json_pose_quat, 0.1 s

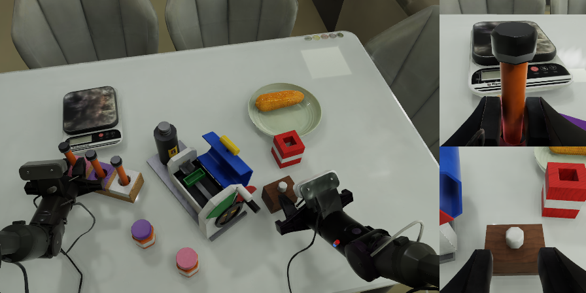R 324 -198 90, 79 23 -57, 28 -96 0, 34. L 494 259 63, 95 -11 -30, -11 -99 1, 16. Camera 13 7 743, 57 -9 -82, -16 -99 0
{"right": {"position": [0.324, -0.198, 0.090], "rotation": [0.066, -0.876, -0.123, -0.461], "gripper": 0.034}, "left": {"position": [0.494, 0.259, 0.063], "rotation": [0.038, 0.806, -0.043, 0.590], "gripper": 0.016}}

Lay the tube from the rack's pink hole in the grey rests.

{"right": {"gripper": 0.035}, "left": {"position": [0.495, 0.258, 0.096], "rotation": [0.037, 0.798, -0.043, 0.600], "gripper": 0.000}}
